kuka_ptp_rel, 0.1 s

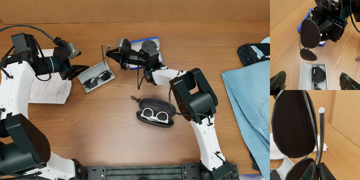R joints 27 141 87 52 -50 -4, 479 133 139, 23 97 -2, 97 -23 6, 4. L joints 17 103 81 -48 56 69, 409 224 205, 42 -75 -52, -88 -47 -4, 61. Camera 60 34 801, 35 -1 -94, -3 -100 0

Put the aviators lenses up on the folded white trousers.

R: PTP_REL {A1 0.14, A2 0.57, A3 0.67, A4 1.35, A5 -0.14, A6 1.02}
R: GRIP(0.0)
L: PTP_REL {A1 0.00, A2 0.40, A3 0.51, A4 -0.39, A5 0.24, A6 0.41}
L: GRIP(60.8)
